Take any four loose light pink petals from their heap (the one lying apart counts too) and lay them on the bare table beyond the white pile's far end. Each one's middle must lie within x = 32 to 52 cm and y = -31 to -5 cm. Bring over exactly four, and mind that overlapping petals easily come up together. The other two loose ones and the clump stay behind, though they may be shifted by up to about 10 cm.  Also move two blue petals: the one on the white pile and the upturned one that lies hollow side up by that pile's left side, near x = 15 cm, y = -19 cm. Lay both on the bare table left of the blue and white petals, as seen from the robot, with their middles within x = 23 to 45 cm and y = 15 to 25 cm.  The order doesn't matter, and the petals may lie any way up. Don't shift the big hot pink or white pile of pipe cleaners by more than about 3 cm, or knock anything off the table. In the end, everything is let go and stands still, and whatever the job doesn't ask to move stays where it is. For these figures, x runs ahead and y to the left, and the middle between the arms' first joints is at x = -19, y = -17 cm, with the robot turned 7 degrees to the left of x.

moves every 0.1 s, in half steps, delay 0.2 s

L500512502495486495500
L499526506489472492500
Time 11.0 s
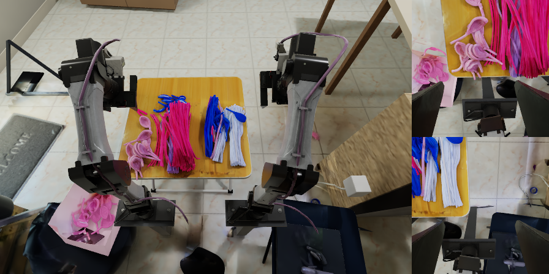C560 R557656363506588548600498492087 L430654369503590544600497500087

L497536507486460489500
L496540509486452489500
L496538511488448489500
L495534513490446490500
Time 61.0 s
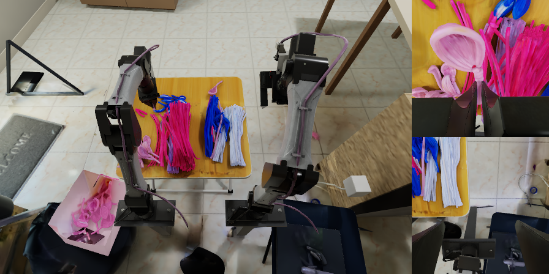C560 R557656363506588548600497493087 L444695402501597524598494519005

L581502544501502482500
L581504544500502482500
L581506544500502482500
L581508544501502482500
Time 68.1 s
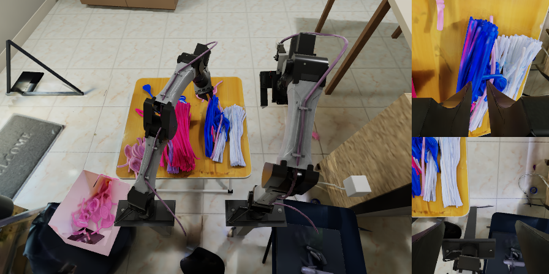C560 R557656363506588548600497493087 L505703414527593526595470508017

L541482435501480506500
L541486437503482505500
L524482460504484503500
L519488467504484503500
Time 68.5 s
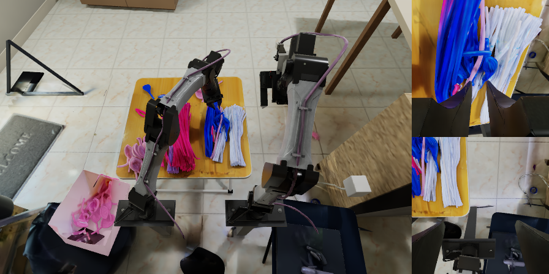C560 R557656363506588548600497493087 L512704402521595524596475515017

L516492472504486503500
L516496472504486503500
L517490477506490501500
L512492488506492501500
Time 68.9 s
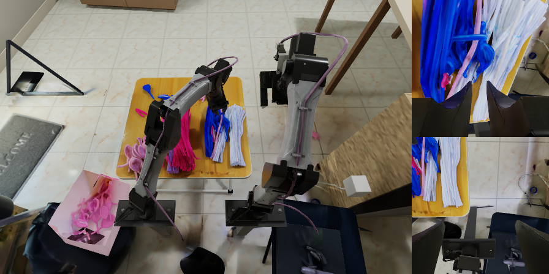C560 R557656363506588548600497493087 L515706396517596524596478520017

L504492499506492499500
L501494504506494499500
L500496502504494501500
L502496502506496501500
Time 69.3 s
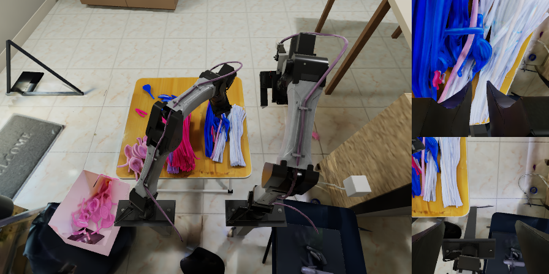C560 R557656363506588548600497493087 L517709394516596524595478522017

L504500503506496501500
L502504498
L502500498
L502494498
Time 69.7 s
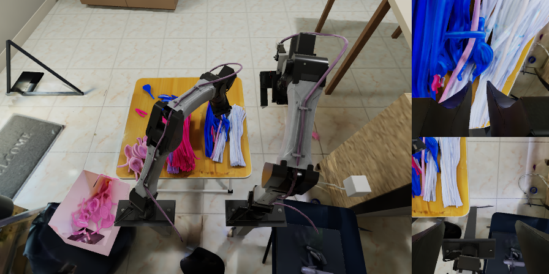C560 R557656363506588548600497493087 L518711395516595525595478523017

L502490500
L502490500
L502490500
L502490500
L502490500
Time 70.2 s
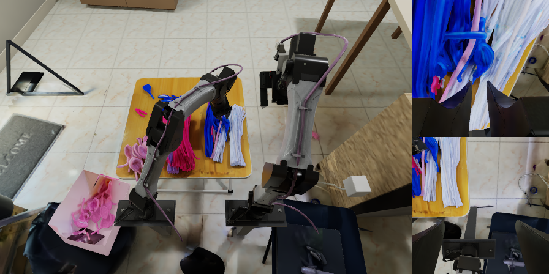C560 R557656363506588548600497493087 L518711394515596525595479523017

L500490500
L500490502
L500490502
L500490500
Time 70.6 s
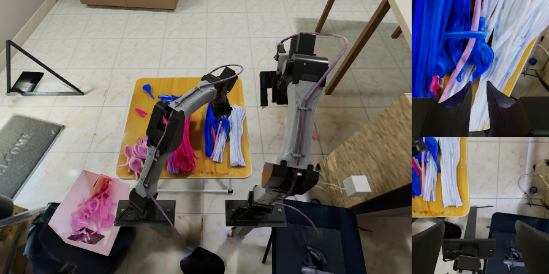C560 R557656363506588548600497493087 L518711394514595526595479524017

L500492500
L500496500
hold
hold
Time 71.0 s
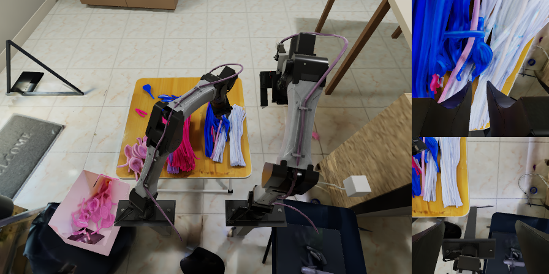C560 R557656363506588548600497493087 L518710394515595527595479524017

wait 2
L496516511494504499500
L492528521490508500500
L495530526488510500500
L497542528490508500496
L497548524492508500500
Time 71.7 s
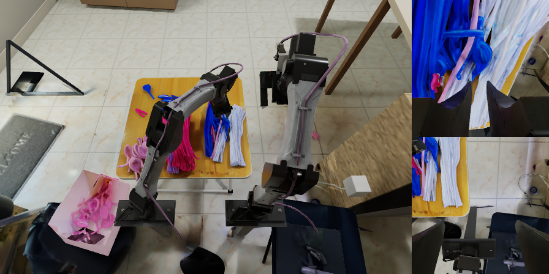C560 R557656363506588548600497493087 L518710395515595526595479522017

L498546520492506498500
L502540521494506499500
L500534520494504499500
L500534520496504499500
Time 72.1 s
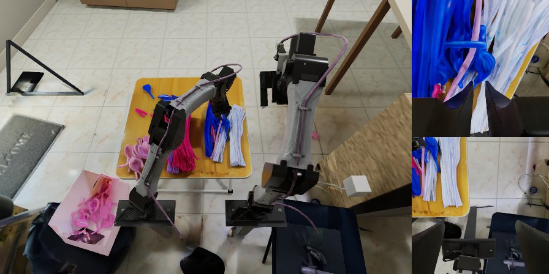C560 R557656363506588548600497493087 L517714397515596523596480521014

L502536519
L502538519
L499540516494504499500
L497536514494504501500
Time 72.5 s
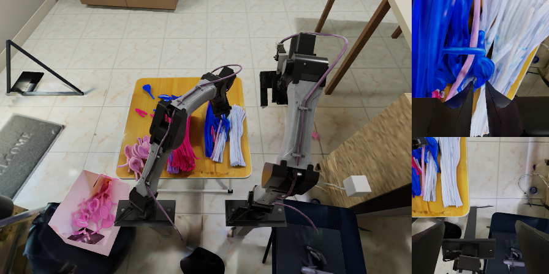C560 R557656363506588548600497493087 L518715398516596523596479521014

L498532512494502501500
L497528514
L497526514
L497524514
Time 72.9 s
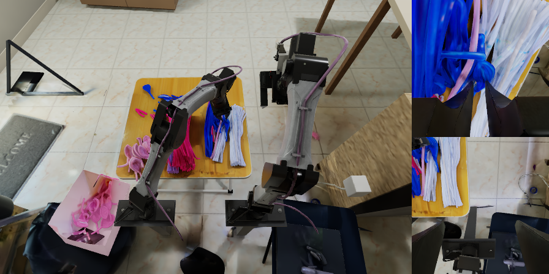C560 R557656363506588548600497493087 L518717398516596523596479520014

L496522509
L497512504
hold
hold
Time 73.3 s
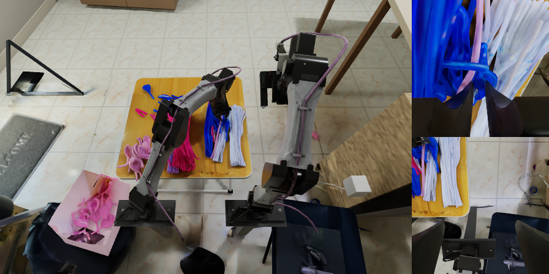C560 R557656363506588548600497493087 L518720400516596521596480521014

hold
L500504500
L498508502
L498508502
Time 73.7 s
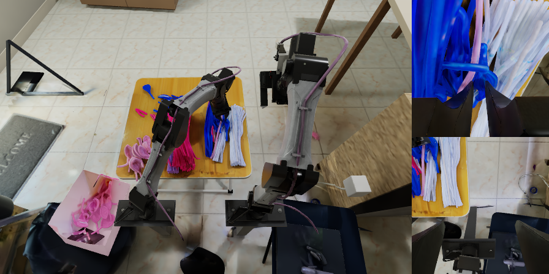C560 R557656363506588548600497493087 L518720400516596521596480520014

L498506500
L498506500500500500495
L498506500500500500495
L496506499500500500495
L496506499500500502495
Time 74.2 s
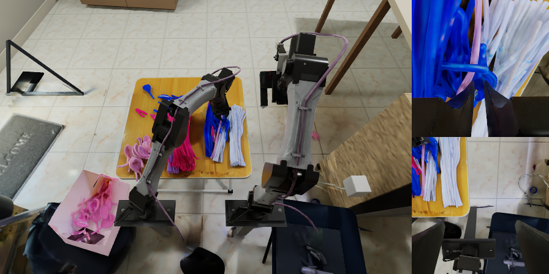C560 R557656363506588548600497493087 L518720400517596520596479520009

L494508497500500502495
L494506497
L495508495
L495506495
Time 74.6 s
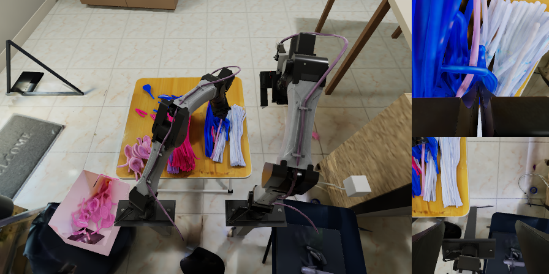C560 R557656363506588548600497493087 L518720400517596521596478520000

L497504495
L496502497
hold
hold
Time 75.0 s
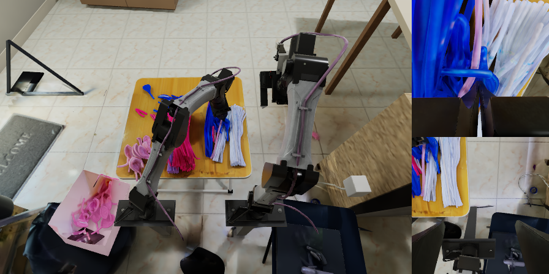C560 R557656363506588548600497493087 L518721400517596521596479520000

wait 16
L497480493500500502506
L492464486502502502506
L498452469504506513512
L510438459510510520511
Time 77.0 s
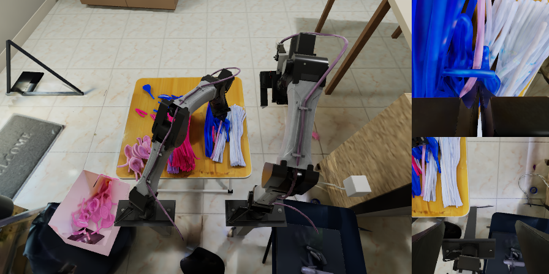C560 R557656363506588548600497493087 L516722397514598517596482520001

L519438477516508513506
L546446484521512508500
L549454489521510508500
L547460489519508508500
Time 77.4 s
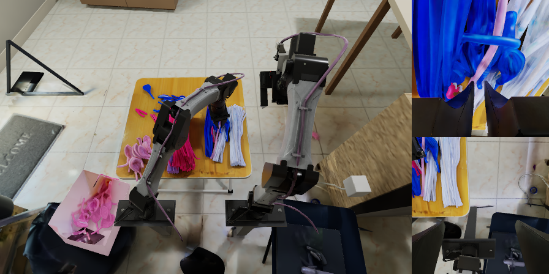C560 R557656363506588548600497493087 L514720390503599513599495516012

L546466495518506503500
L541476498516502503500
L537480499514500503500
L538484501512500502500
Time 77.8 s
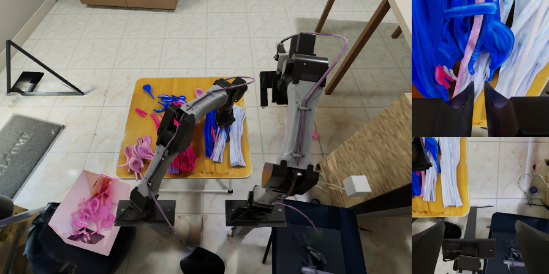C560 R557656363506588548600497493087 L517718386496599517600502509012

L539490499510500502500
L539498499510498502500
L537504497508498502500
L537504497508498502500
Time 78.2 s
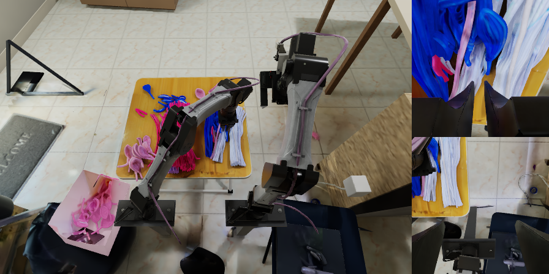C560 R557656363506588548600497493087 L520716384493598520600506506012

L535500501508498500500
L531498506509496498500
L529496508507496495500
L529498510507496495500
